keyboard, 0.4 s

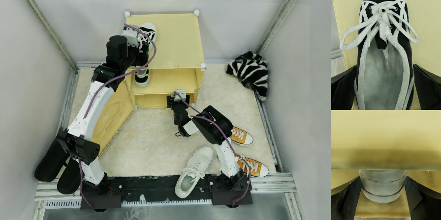R 66 937 584, -3 9 100, 100 -3 3, 68. L -120 614 607, 27 29 92, 96 2 -29, 80. Camera 996, 0 88 47, 100 0 0

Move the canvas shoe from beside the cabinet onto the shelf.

R> d2 f3 s39 k2 e2 z18 L> x41
